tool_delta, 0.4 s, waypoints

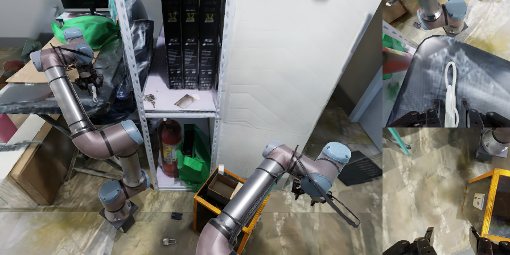R 468 870 464, 0 100 0, -90 0 43, 56. L -507 695 974, 0 100 0, -94 0 -34, 36. Camera 1472, 0 70 72, 100 0 0

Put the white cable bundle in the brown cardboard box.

L500499506500500500464
